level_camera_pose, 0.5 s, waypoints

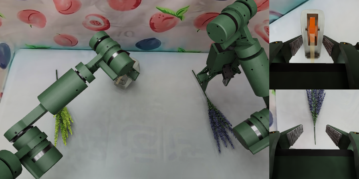R 277 800 429, 6 100 -6, -97 4 -26, 70. L -32 870 519, 17 95 28, 85 0 -53, 57. Camera 921, 0 89 46, 100 0 0
R569700357506600494403504474070 L492718380517595528585500447057

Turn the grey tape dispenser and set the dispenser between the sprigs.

R569700357506600494403504474072 L493718361528595514542501409016
